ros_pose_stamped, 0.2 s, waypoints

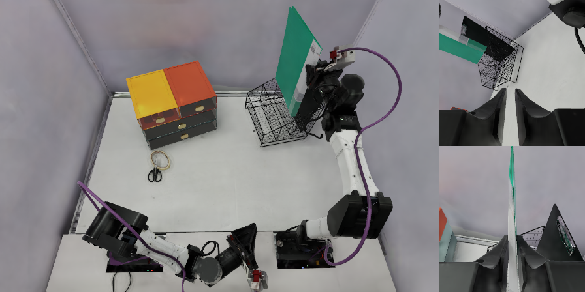R 468 -301 438, 97 19 13, 19 -98 -1, 10. L 10 -101 209, 53 -85 2, -44 -30 -85, 10. Camera -162 9 970, 53 -1 -85, -2 -100 0
right_pose: {position: {x: 0.4679, y: -0.3005, z: 0.4379}, orientation: {x: -0.658, y: -0.058, z: -0.747, w: 0.076}}
right_gripper: {position: 0.0101}
left_pose: {position: {x: 0.0101, y: -0.1013, z: 0.2086}, orientation: {x: 0.368, y: -0.593, z: 0.716, w: 0.002}}
left_gripper: {position: 0.0100}

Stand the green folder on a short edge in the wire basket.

right_pose: {position: {x: 0.4677, y: -0.2997, z: 0.4412}, orientation: {x: -0.654, y: -0.060, z: -0.750, w: 0.078}}
right_gripper: {position: 0.0000}
left_pose: {position: {x: 0.0100, y: -0.1014, z: 0.2084}, orientation: {x: 0.368, y: -0.593, z: 0.716, w: 0.002}}
left_gripper: {position: 0.0103}
